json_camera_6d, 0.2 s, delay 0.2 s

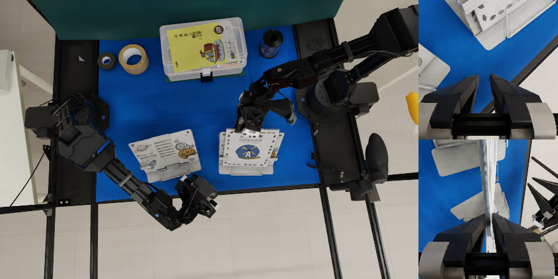R 92 -32 774, -31 56 77, -4 80 -60, 5. L -5 158 852, 44 -35 83, 77 62 -14, 12. Camera 941, 0 -21 -98
{"right": {"position": [0.092, -0.032, 0.774], "rotation": [0.949, 0.218, 0.229, -0.038, 0.798, -0.602], "gripper": 0.005}, "left": {"position": [-0.005, 0.158, 0.852], "rotation": [0.464, -0.701, -0.541, 0.771, 0.620, -0.143], "gripper": 0.012}}

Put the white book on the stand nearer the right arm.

{"right": {"position": [0.094, -0.030, 0.775], "rotation": [0.951, 0.212, 0.226, -0.035, 0.799, -0.600], "gripper": 0.000}, "left": {"position": [-0.006, 0.158, 0.853], "rotation": [0.464, -0.701, -0.541, 0.771, 0.620, -0.142], "gripper": 0.012}}
